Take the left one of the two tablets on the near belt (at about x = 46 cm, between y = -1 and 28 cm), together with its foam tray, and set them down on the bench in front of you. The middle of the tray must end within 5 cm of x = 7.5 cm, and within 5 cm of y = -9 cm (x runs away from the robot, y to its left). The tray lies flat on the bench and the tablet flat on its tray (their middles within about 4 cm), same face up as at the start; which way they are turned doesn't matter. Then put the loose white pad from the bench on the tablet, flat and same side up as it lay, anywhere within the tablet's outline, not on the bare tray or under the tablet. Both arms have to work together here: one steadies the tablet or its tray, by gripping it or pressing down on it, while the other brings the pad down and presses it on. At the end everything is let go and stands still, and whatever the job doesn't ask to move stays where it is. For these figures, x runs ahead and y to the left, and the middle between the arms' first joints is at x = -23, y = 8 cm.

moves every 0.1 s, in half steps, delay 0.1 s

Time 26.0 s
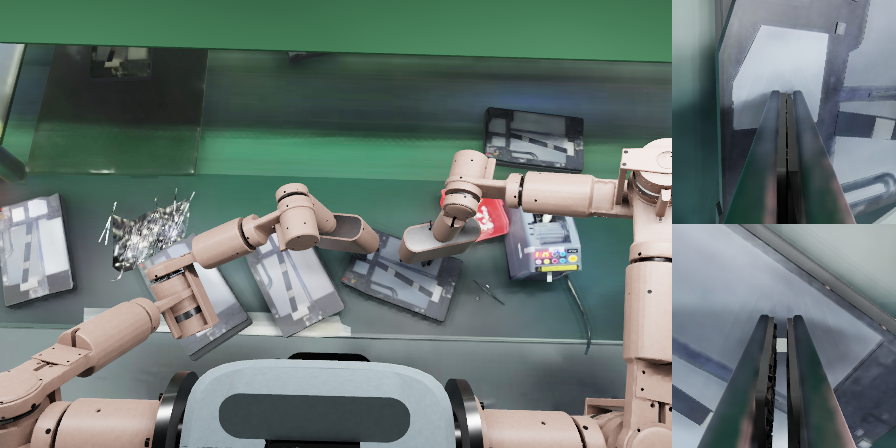C570 R553783328500600500598500520004e614667318 L519782331543590494587457475000e425732306

hold
hold
hold
L498504501
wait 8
R501500502500500500490
R501498502
R500498500500500500514
R500498500500500500512
R501494502500500500505
R501488502 L500504500
R501486502 L500504500
R498486501 L500504500
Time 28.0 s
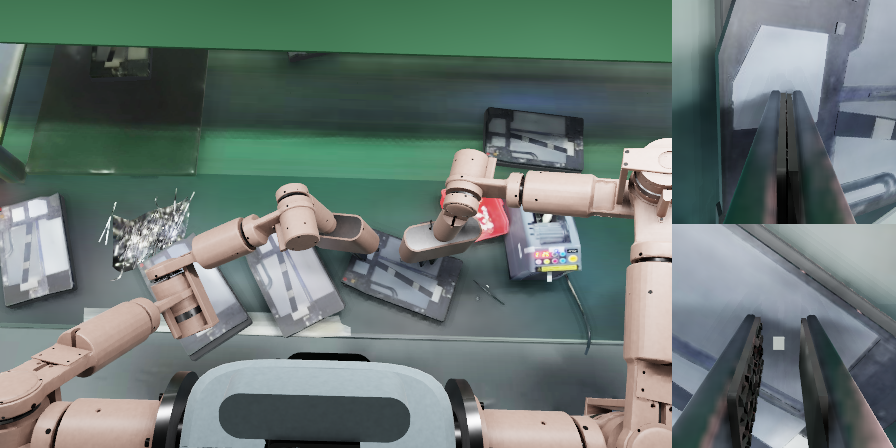C570 R553782328500600500598500521016e614666318 L519782331543590494587457475000e425732306

R498492501500500500485 L500504500
R500496500500500500485 L500504500
L500504500
L500504500
L500504500
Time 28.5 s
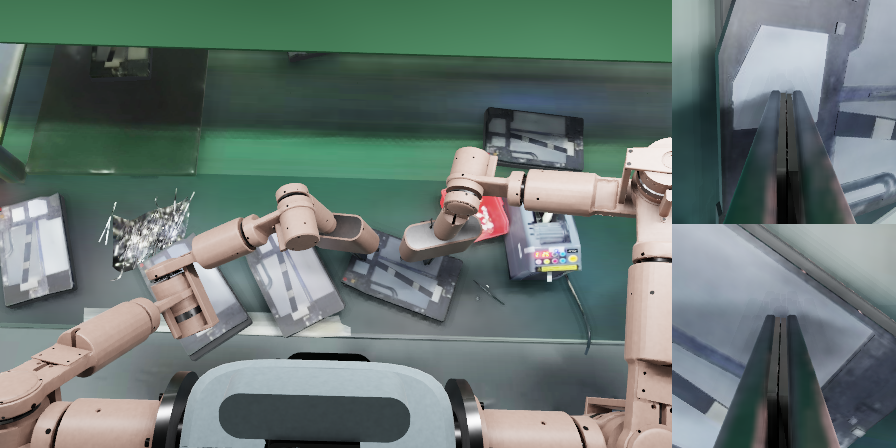C570 R553780328500600500598500521000e615666318 L519782331543590494587457475000e425732306

L498504501
R500504500 L498504501
R500510500 L500504500
R500512500
R500510500 L500504500
R500508500 L500504500
R500508500 L500504500
R501506502 L498504501
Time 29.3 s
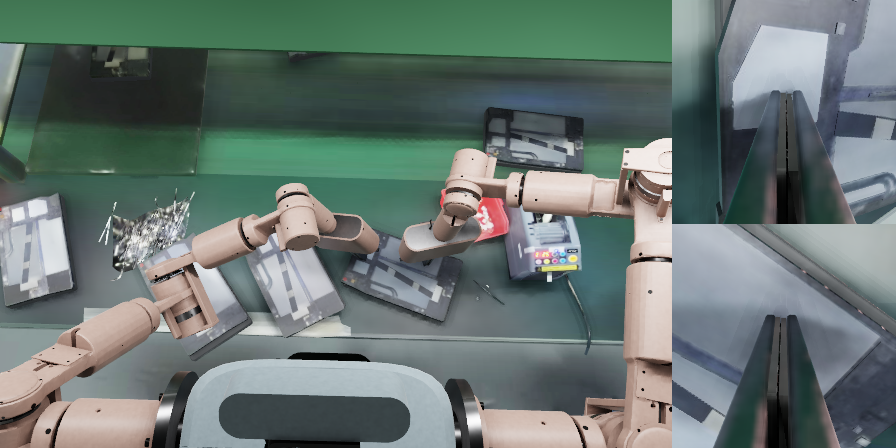C570 R553782328500600499598500521000e614666318 L519782331543590494587457475000e425732306

R501506502 L498504501
R500504500 L500504500
hold
L500504500
L498504501
L498504501
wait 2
L500504500
hold
L500504500
L500504500
L498504501
L498504501
R501496502 L500496500
R501488502 L500486500
R503472503 L493470501
R503458503 L489456502
R505452506500500500540 L483452504501500502540
R509454508500500500540 L478454506501500502540
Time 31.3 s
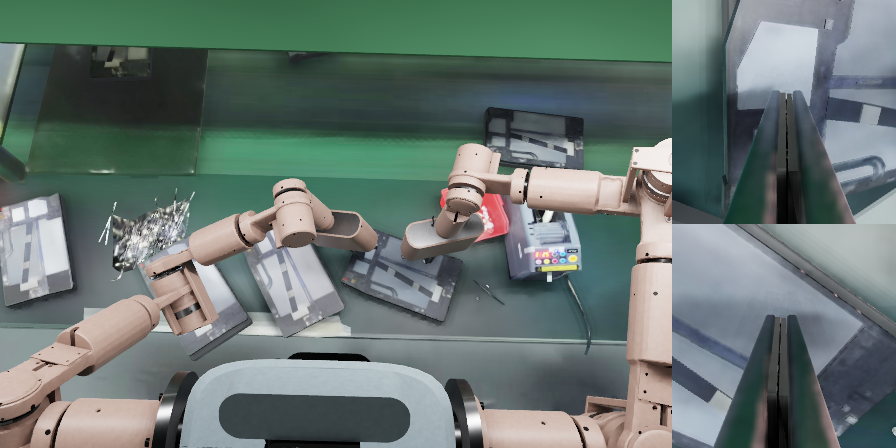C570 R554777328500600499598500521010e616663318 L517777331542591494587458475010e424730308

R514456509501502502540 L474456507500500500540
R515456511501500502521 L470460508500500500540
R511466509502500499507 L474472507500500500528
R508478506 L481482506500500500509
R505490503e510506496 L490490504
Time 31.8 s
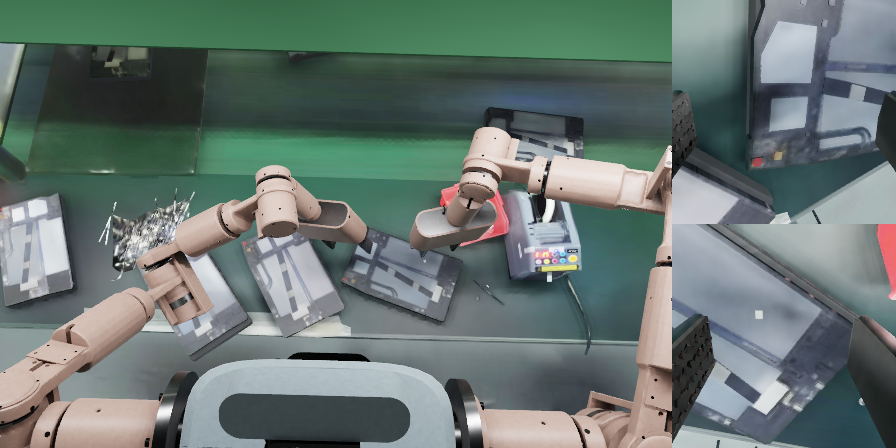C570 R557767330500600500598500520060e619657315 L511767332542591494587458474080e422727311

Re507510499
hold
hold
hold
hold
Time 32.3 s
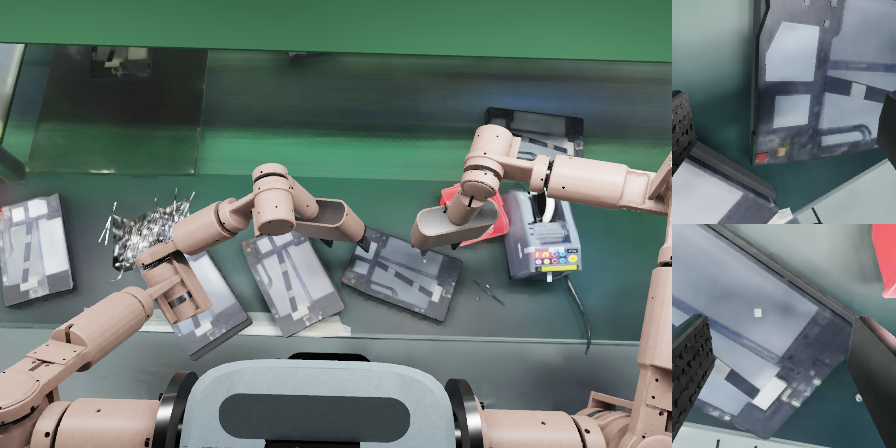C570 R557766330500600500598500520060e620658315 L510766332542591494587458474081e421727312

hold
hold
hold
hold
hold
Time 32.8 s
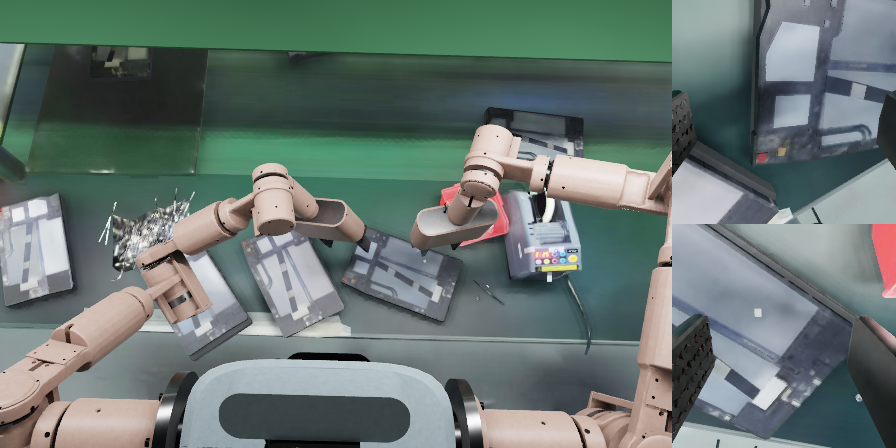C570 R557766330500600500598500520060e620658315 L510766332542591494587458474081e421727312

hold
hold
hold
hold
hold
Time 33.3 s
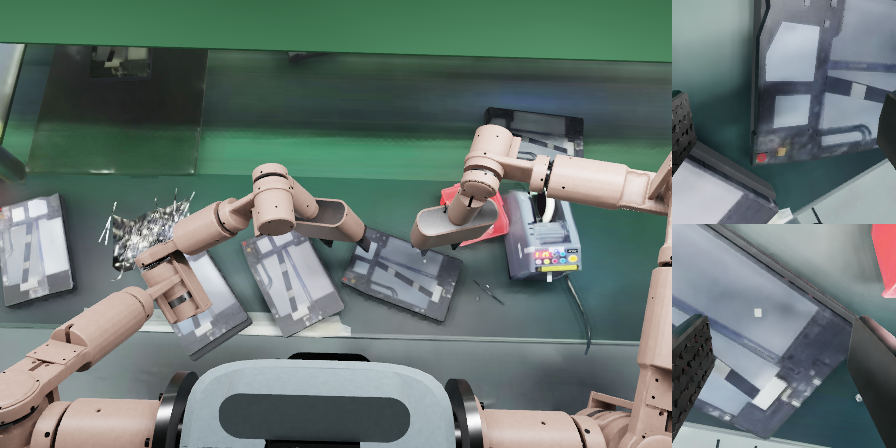C570 R557766330500600500598500520060e620658315 L510766332542591494587458474081e421727312

done
